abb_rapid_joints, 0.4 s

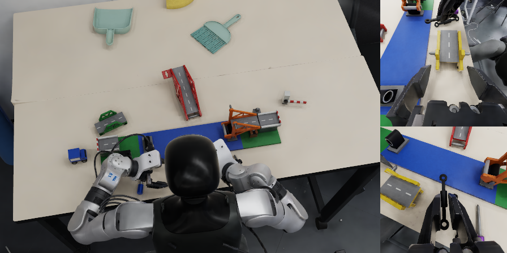R joints -14 -37 11 -49 74 68 -41, 235 -76 41, 65 35 -67, 47 -88 1, 12. L joints -19 51 -17 -19 -17 21 -65, 209 63 34, 3 -81 -58, -100 -3 0, 68. Camera -355 48 1332, 48 -5 -87, -10 -100 0
T_ROB_R: MoveAbsJ [-13.8,-37.4,11.3,-48.7,74.4,67.8,-41.4], vmax, fine, tool0;
T_ROB_R: g_MoveTo 11.5;
T_ROB_L: MoveAbsJ [-18.7,51.2,-16.8,-19.0,-16.8,20.6,-64.7], vmax, fine, tool0;
T_ROB_L: g_MoveTo 67.6;

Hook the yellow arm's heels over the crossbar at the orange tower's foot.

T_ROB_R: MoveAbsJ [-10.4,-51.8,-10.1,-48.5,66.9,56.4,-10.1], vmax, fine, tool0;
T_ROB_R: g_MoveTo 0.0;
T_ROB_L: MoveAbsJ [-19.7,48.7,-20.0,-18.3,-14.4,21.9,-62.4], vmax, fine, tool0;
T_ROB_L: g_MoveTo 67.8;
